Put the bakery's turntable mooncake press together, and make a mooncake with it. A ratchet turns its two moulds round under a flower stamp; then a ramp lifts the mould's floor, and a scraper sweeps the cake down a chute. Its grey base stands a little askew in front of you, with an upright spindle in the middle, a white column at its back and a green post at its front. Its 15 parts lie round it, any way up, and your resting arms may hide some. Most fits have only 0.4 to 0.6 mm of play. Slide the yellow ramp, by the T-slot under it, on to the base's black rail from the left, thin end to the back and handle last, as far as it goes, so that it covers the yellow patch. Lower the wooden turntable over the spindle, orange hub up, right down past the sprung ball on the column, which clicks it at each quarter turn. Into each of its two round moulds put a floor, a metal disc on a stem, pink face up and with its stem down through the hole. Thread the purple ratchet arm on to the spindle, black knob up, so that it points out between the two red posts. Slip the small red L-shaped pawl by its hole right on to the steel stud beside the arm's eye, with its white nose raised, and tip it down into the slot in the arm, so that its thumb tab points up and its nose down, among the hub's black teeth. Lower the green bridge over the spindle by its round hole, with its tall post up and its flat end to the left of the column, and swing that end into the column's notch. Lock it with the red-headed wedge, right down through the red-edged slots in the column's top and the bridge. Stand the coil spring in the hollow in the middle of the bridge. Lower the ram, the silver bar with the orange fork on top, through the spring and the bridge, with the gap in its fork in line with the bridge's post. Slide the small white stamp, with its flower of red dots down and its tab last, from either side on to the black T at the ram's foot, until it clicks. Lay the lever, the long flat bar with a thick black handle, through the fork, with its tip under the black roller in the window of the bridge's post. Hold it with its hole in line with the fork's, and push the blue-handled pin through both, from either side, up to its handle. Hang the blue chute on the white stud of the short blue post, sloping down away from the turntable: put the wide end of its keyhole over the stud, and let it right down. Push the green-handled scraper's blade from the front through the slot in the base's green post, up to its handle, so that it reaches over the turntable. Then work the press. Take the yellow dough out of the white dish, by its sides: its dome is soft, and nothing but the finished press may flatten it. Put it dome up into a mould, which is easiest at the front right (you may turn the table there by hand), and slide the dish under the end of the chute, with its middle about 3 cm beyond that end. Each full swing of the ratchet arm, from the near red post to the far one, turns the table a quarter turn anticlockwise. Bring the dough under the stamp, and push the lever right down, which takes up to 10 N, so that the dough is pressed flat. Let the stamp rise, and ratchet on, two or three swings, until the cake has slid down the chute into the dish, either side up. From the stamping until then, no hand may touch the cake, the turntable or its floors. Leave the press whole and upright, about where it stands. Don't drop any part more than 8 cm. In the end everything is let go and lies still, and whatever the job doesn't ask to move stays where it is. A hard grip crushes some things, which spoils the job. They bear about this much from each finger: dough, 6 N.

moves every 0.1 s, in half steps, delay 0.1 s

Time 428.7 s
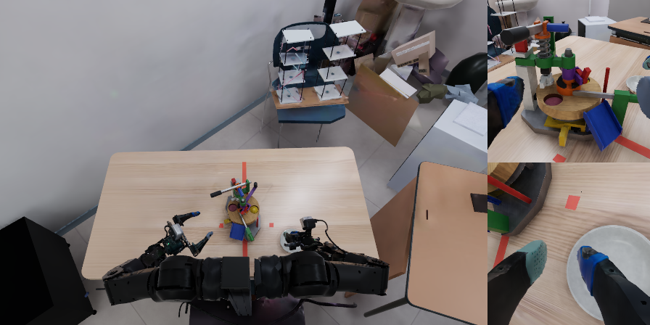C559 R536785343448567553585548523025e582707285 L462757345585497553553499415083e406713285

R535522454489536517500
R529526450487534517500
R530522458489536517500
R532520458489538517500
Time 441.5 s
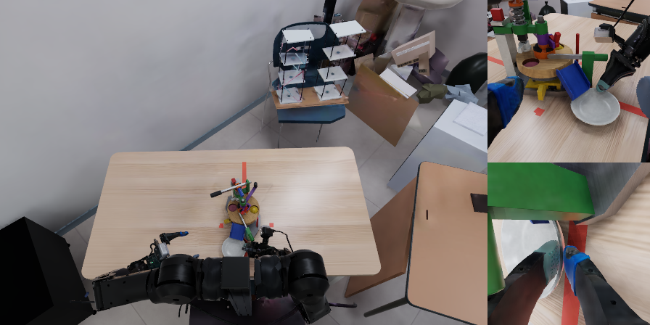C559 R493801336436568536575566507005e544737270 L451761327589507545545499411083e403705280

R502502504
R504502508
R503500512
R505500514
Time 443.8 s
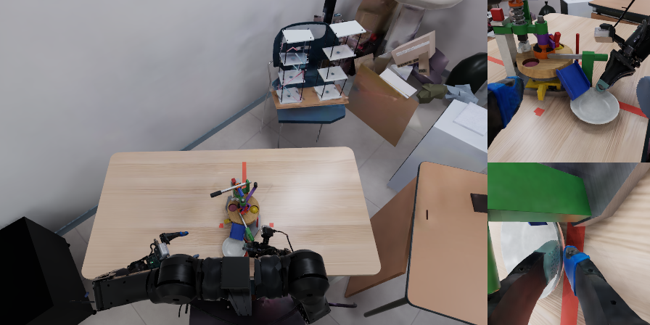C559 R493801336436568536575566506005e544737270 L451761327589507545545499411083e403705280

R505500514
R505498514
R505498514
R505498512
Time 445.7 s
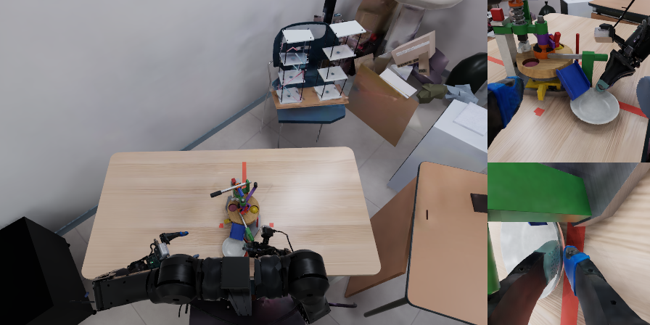C559 R493801336436568536574566507005e544737270 L451761327589507545545499411083e403705280

R503498514
R505498514
R505498514
R505498514
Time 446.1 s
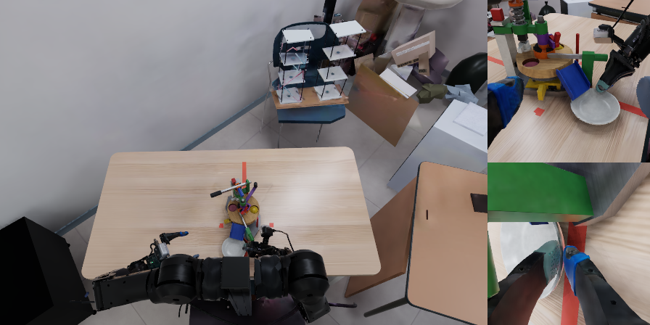C559 R493801336435568534574567507005e544737271 L451761327589507545545499411083e403705280

R505498514
R505498514
R505498514
R505498514
R505498512
R504498508
R502498502
R500498496
R499500490
R497500490
R498500496
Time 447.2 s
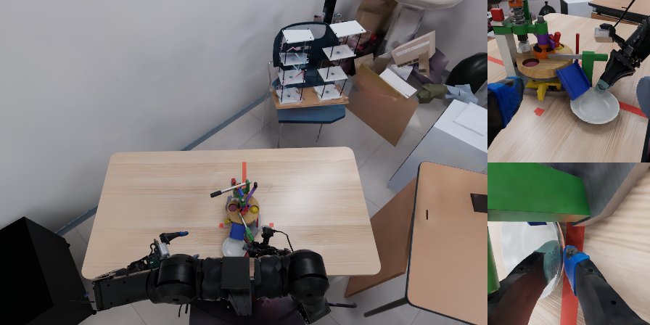C559 R494801336437568536575566506005e544737270 L451761327589507545545499411083e403705280

R502502504
R502502506
R501500510
R503500512
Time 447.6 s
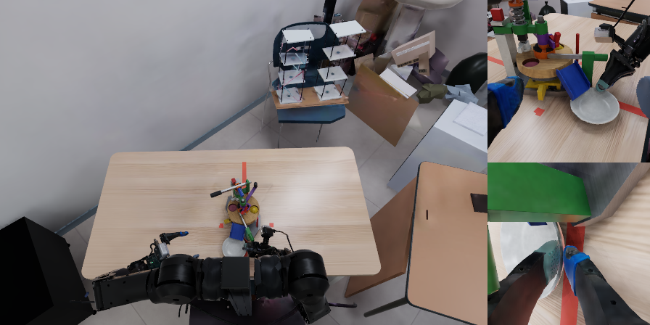C559 R493801336436568536574566507005e544737270 L451761327589507545545499411083e403705280

R503498512
R505498514
R505498512
R505498514
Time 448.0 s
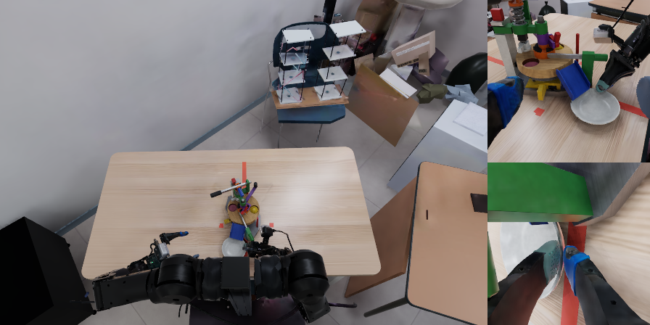C559 R493801336435568534574567507005e544737271 L451761327589507545545499411083e403705280

R505498514
R505498514
R505498514
R505498514
R505498514
R506498508502510498496
R506500502500518500496
R504502496500524500496
R504504494500516500496
R502502494498518500496
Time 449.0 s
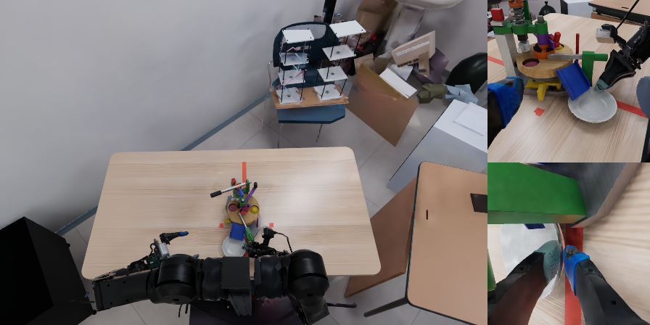C559 R494801337439568541574567500005e542736268 L451761327589507545545499411083e403705280

R504502494498524500496
R500502492498516500496
R498502492498506500496
R500502494
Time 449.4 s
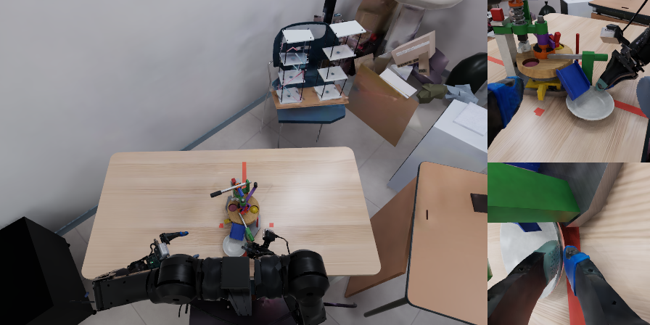C559 R495801337444568548573567491005e540736266 L451761327589507545545499411083e403705280

R500502494
R500502494
R500502496
R500502496
R500502496
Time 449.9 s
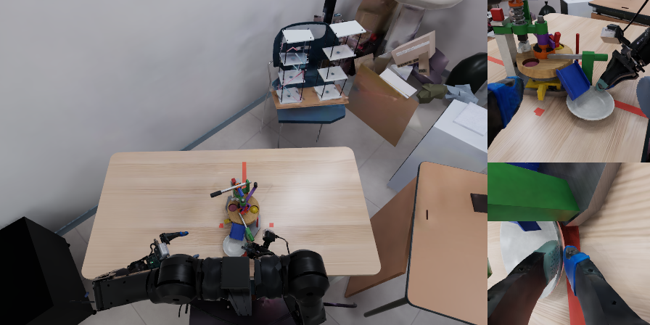C559 R495801337444568548573567490005e539736265 L451761327589507545545499411083e403705280

R500502496
hold
hold
R500500500500500500514
R500500500500500500507
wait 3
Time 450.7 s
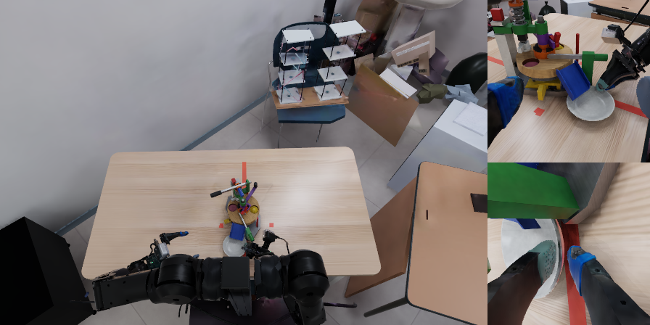C559 R495802336444568548573567490012e540735265 L451761327589507545545499411083e403705280

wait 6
R515480485
R532460470
R534436466510492497504
R526422467521486491500
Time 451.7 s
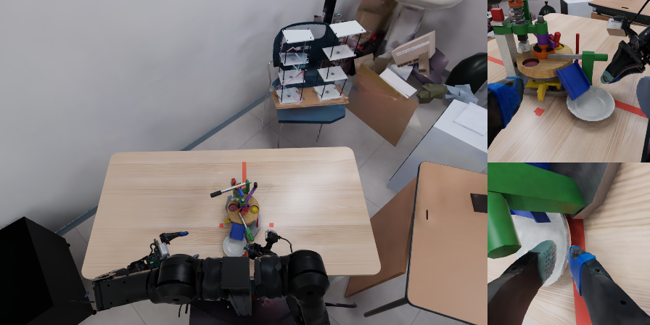C559 R498795334444567549573568492013e542733261 L451761327589507545545499411083e403705280

R513416479529482490508
R507418486531480488506
R512424501531480488509
R518430509533478490506
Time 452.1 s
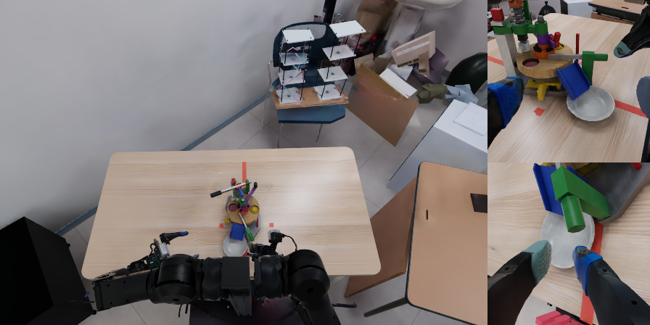C559 R500778332443560555578561514021e550726254 L451761327589507545545499411083e403705280

R539452526531480490514
R552472537527482490511
R550484539521488489506
R547492549521488491500
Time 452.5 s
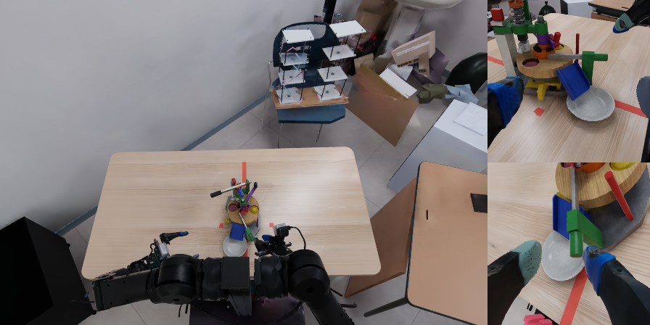C559 R507769337439553559578551535035e558723256 L451761327589507545545499411083e403705280

R545496557521486491500
R552498567521488489500
R533492548516494495500
R521492555516492493500
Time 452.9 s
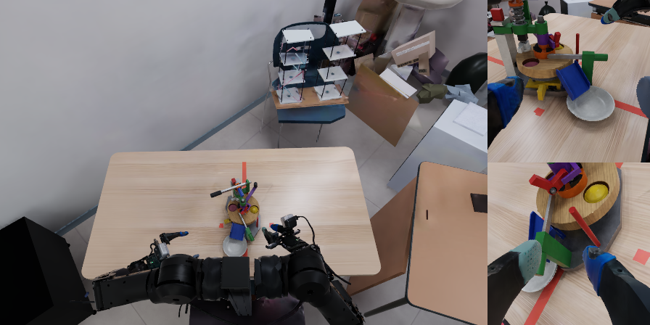C559 R515769347437549560577542547036e562725263 L451761327589507545545499411083e403705280

R508496567521486491500
R512494575523486489500
R501490578525486489500
R493490582525486487500
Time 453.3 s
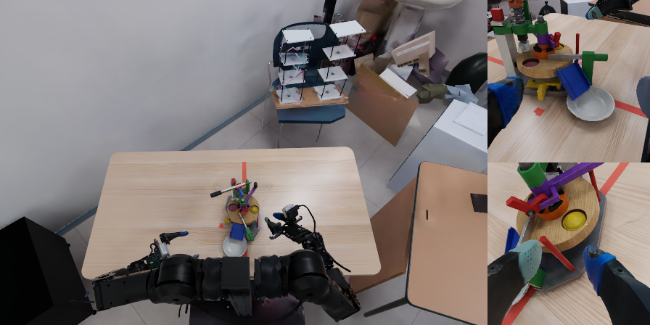C559 R517769358434546560575531559036e563728273 L451761327589507545545499411083e403705280

R489488580523486491500e502508576
R487486579524486493500e501502582
R494490576523486487500
R496488570521488489500
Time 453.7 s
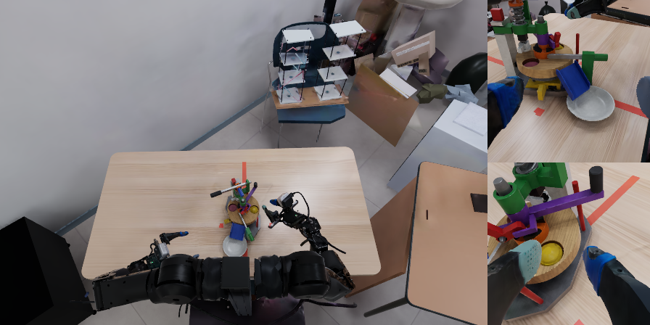C559 R515769371431542559570517569036e562730286 L451761327589507545545499411083e403705280

R493484554516492495500
R490490541510494499500e499490546
R486496533508494498500e501488544
R492498530508494496500
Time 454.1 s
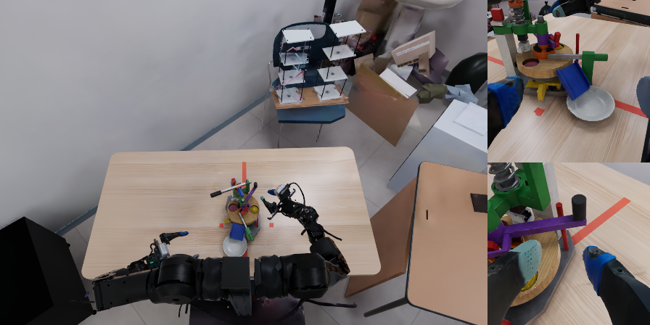C559 R512768379429540558566508575036e560730296 L451761327589507545545499411083e403705280

R498492530508498496500
R495494524506498498500
R489496517
R491498516504496498500e502488526
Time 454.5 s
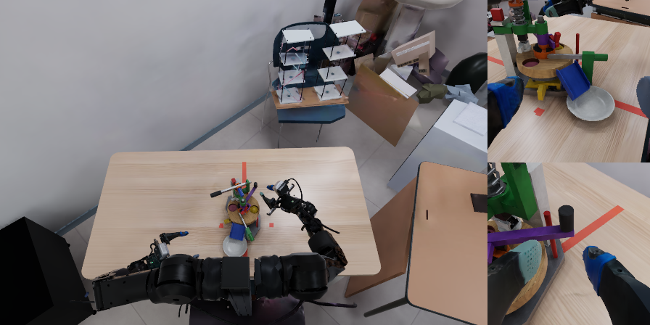C559 R512768384430539559565503576036e560729301 L451761327589507545545499411083e403705280

R491498516504496498500e504484528
R499496518504498496500
R505492516
R502494508
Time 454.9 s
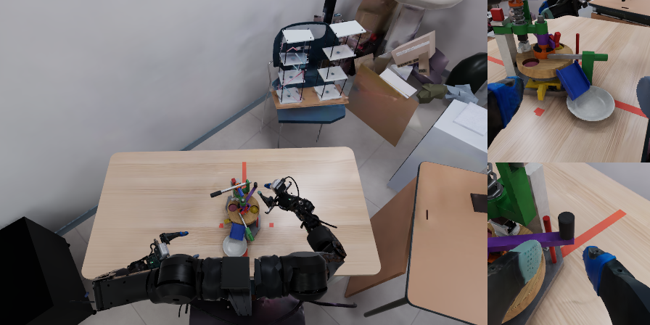C559 R510768386429539558564501577036e559728305 L451761327589507545545499411083e403705280

hold
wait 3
R489500511502498500500
R481504517504498500500
R479502515
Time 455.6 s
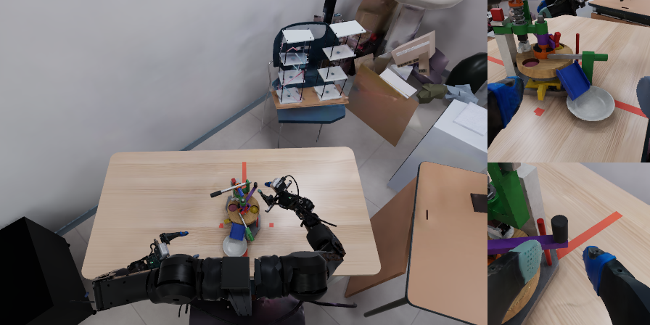C559 R510768388429538559564500577036e558728306 L451761327589507545545499411083e403705280

R479502513
R483504513
R483504511e491492522
R485502509e495490520
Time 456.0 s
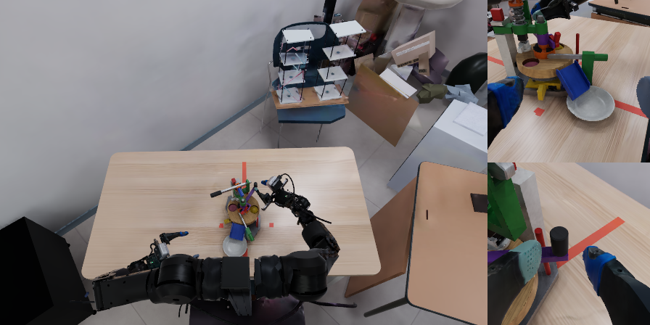C559 R506769390428538559563500577036e555728310 L451761327589507545545499411083e403705280

R489502509
R491500514
R490500507
R490500505
